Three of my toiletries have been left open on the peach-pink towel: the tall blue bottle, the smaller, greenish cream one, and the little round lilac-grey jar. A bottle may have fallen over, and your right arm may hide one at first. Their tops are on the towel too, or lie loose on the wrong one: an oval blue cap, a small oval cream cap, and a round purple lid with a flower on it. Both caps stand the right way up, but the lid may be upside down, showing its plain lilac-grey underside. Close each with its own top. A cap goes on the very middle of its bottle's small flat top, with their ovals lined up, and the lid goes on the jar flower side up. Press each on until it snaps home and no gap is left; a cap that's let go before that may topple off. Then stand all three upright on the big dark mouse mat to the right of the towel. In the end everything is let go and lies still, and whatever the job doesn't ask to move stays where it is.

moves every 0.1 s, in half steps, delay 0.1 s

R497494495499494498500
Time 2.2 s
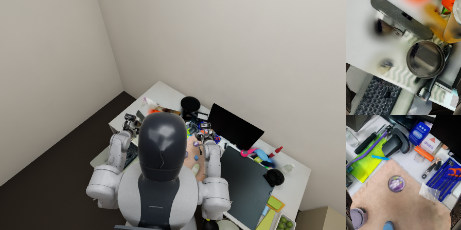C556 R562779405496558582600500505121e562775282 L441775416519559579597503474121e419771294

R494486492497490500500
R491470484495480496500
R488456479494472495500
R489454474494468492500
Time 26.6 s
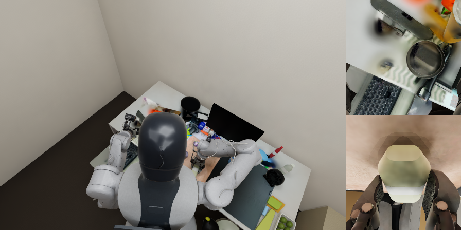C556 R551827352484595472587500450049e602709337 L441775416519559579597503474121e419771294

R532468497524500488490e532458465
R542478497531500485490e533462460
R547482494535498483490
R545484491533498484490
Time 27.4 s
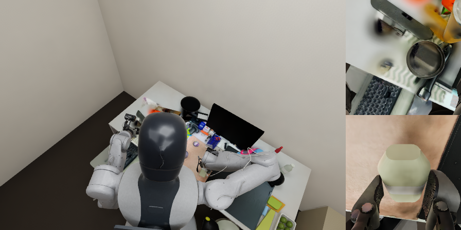C556 R567820353505599514588503453049e616703319 L441775416519559579597503474121e419771294

R546486492535500483490
R546488490535500483490
R544490486533500484490
R546492482530502484490
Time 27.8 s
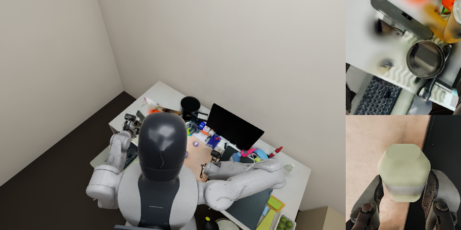C556 R579816354518588543589504454049e619704310 L441775416519559579597503474121e419771294

R547492484530502484490e507514471
R547492484533500484490e505516479
R549494486532498483490
R552496483531500481490
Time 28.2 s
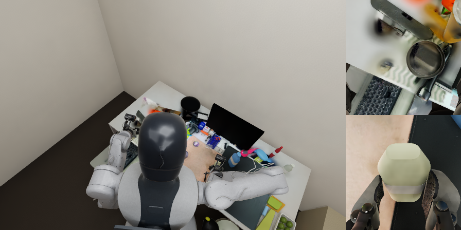C556 R588813353528572564590505456049e621707304 L441775416519559579597503474121e419771294

R553494485532500483490
R551494486532500483490
R550496487531500481490e497540485
R541498489527498483490e497542485
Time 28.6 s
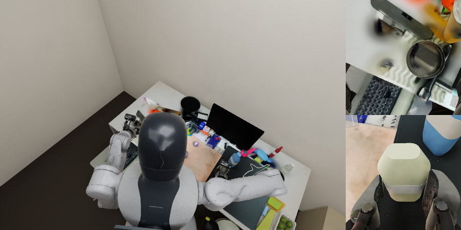C556 R598809352535549579590504457049e621713302 L441775416519559579597503474121e419771294

R531502485518500490490
R522514490511500492490
R516516499513500494490
R514516495509500496490
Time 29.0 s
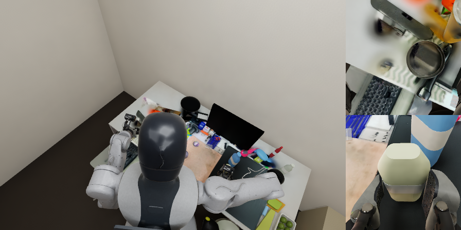C556 R604810352538535586591503458049e620719300 L441775416519559579597503474121e419771294

R510518490
R505516494
R500516500
R498516501
